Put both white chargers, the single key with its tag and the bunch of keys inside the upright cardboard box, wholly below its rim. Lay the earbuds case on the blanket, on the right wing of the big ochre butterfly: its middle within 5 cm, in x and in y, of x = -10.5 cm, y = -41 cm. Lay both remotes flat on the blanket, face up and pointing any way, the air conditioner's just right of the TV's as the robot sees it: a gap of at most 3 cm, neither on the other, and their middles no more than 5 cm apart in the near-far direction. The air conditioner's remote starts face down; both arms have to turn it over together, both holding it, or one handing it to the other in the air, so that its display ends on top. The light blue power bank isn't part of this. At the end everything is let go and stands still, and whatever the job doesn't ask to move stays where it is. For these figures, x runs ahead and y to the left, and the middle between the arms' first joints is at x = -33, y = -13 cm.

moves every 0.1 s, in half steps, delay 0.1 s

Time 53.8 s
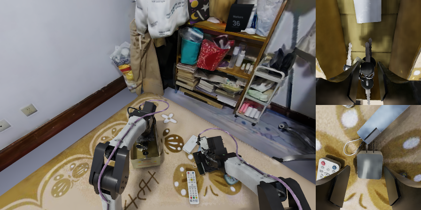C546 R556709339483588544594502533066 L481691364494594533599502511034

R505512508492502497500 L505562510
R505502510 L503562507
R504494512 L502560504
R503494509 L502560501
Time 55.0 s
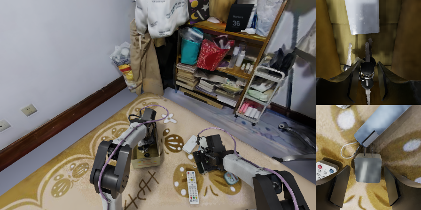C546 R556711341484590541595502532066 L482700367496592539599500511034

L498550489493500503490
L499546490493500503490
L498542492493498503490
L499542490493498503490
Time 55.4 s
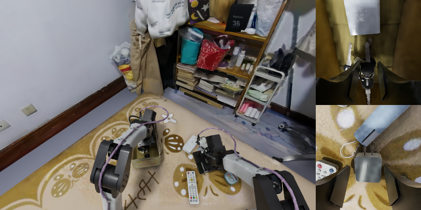C546 R556711340484590540595502532066 L482702367496592539599500511034

L498538489492500502490
L498526492493500503490
L501510498
hold
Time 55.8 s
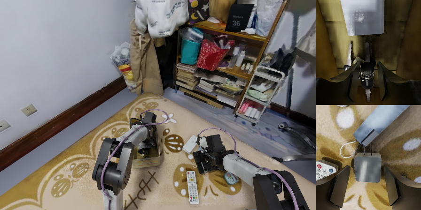C546 R556711340484590540595502532066 L481707365495593535599501511034

hold
hold
hold
R500500500500500500460 L497498501500498500514
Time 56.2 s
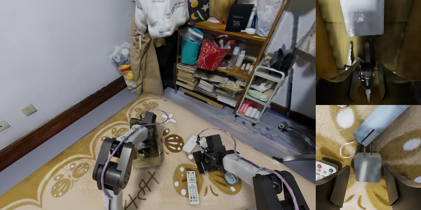C546 R556711340485590540595502532066 L481707366495593536599501511034

R500500500500500500460 L497498501500498500514
R500500500501500498460 L500498500500500500513
R499504497500500500460
R499502497500498500460
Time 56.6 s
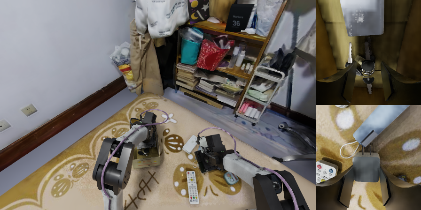C546 R556711341485590540595502532047 L481707366495593536599501511047

R499502497500498500460
hold
R499486497506498502490 L500480500
R498470499515498503490 L500462500
R496442500526500505490 L500426500
R490418501533500507490 L500392500
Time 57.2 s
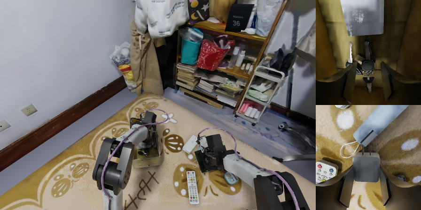C546 R556708341484588544595501532047 L482705366495593535599501511047

R458410506523502508490 L498364496
R425416506509504508490 L496346488
R397422508495508508490 L483352456500500500505
R391416518492514509490 L474368426499502502505
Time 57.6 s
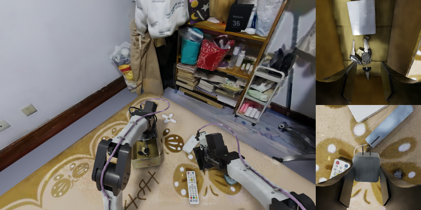C546 R549696342481583552594500534047 L483689370496592538599500511048

R408428514490518508490 L461410394496504502511
R422444507487520506490 L458442387498506503508
R436454499487520506490 L456474388498506503505
R433458500487518506490 L456490391498508503508
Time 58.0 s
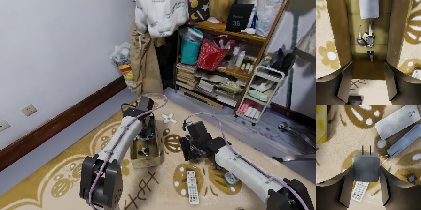C546 R533685346479584550595504532047 L479675359496591541599499510059

R428456504490516505490 L455490400499508502508
R426458504490514505490 L459486405502508501505
R422462507490514505490 L461484406504510500508
R421468504490514505490 L463488402502510501508
